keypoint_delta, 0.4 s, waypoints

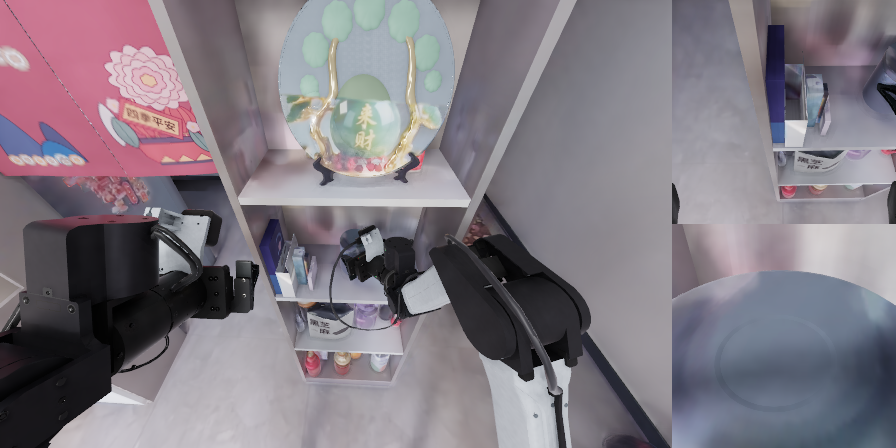R 43 516 454, -52 30 80, 84 -2 55, 85. L -186 298 226, 5 58 81, 100 0 -6, 97. Camera 630, -2 67 74, 100 3 0

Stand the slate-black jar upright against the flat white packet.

R471527513490509439387514431 L500500500505500500496500500
